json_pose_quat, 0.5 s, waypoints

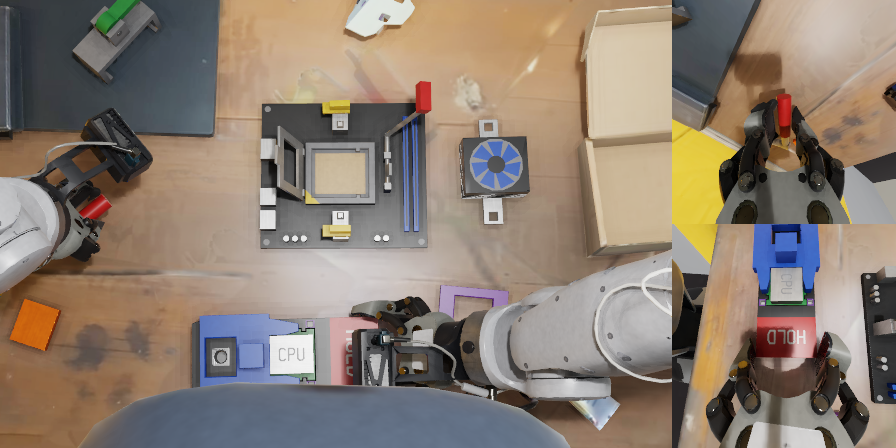R 219 -34 19, -7 77 -63, 100 9 0, 87. L 345 276 66, 22 -7 -97, -72 -69 -11, 18. Camera 197 -6 1036, 16 1 -99, 6 -100 0
{"right": {"position": [0.219, -0.034, 0.019], "rotation": [0.315, -0.609, -0.669, -0.289], "gripper": 0.087}, "left": {"position": [0.345, 0.276, 0.066], "rotation": [0.013, -0.911, 0.397, -0.113], "gripper": 0.018}}

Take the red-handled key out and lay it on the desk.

{"right": {"position": [0.221, -0.034, 0.019], "rotation": [0.311, -0.613, -0.667, -0.288], "gripper": 0.047}, "left": {"position": [0.354, 0.305, 0.023], "rotation": [0.132, -0.881, 0.430, -0.144], "gripper": 0.000}}
